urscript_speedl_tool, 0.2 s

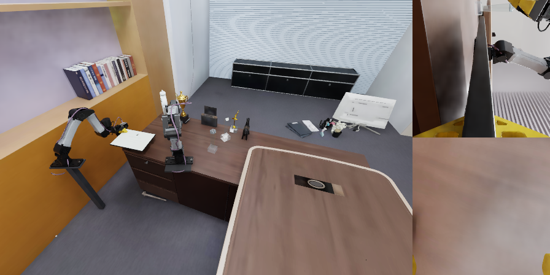R -268 768 1069, -25 88 39, 96 28 -2, 84. L -681 862 1115, 96 1 -27, 1 -100 -2, 10. Camera 908, 0 64 77, 100 1 0

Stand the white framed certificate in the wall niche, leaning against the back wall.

speedl(in_tool([0.010, 0.089, -0.071, -0.14, 0.36, 0.05]), a=5) # right
rq_move(30) # right
speedl(in_tool([0.015, 0.123, -0.044, 0.06, 0.20, 0.44]), a=5) # left
rq_move(255) # left
